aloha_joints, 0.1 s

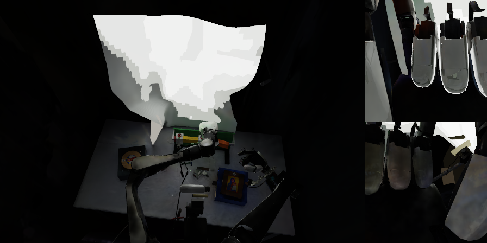R joints -88 -63 85 14 97 65, 366 -273 247, 0 59 81, -97 -20 15, 56, tips 43 111 71, 46 29 79, 26 76 7, 41 75 -8, 54 72 -21. L joints -5 -106 78 62 69 -23, 481 -144 248, 3 -74 -68, 100 8 -5, 20, tips 48 -92 65, 45 -45 69, 25 -71 7, 30 -78 -18, 50 -69 -22. Camera -93 22 1288, 56 0 -83, -2 -100 -2
[-0.092, -1.845, 1.354, 1.091, 1.202, -0.398, 0.21, 0.048, -0.092, 0.065, 0.045, -0.045, 0.069, 0.025, -0.071, 0.007, 0.030, -0.078, -0.018, 0.050, -0.069, -0.022, -1.542, -1.104, 1.484, 0.247, 1.694, 1.127, 0.58, 0.043, 0.111, 0.071, 0.046, 0.029, 0.079, 0.026, 0.076, 0.007, 0.041, 0.075, -0.008, 0.054, 0.072, -0.021]

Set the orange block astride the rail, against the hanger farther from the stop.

[-0.085, -1.879, 1.397, 1.145, 1.257, -0.442, 0.00, 0.048, -0.092, 0.065, 0.045, -0.045, 0.069, 0.025, -0.071, 0.007, 0.030, -0.078, -0.018, 0.050, -0.069, -0.022, -1.542, -1.104, 1.484, 0.247, 1.694, 1.127, 0.63, 0.043, 0.111, 0.071, 0.046, 0.029, 0.079, 0.026, 0.076, 0.007, 0.041, 0.075, -0.008, 0.054, 0.072, -0.021]
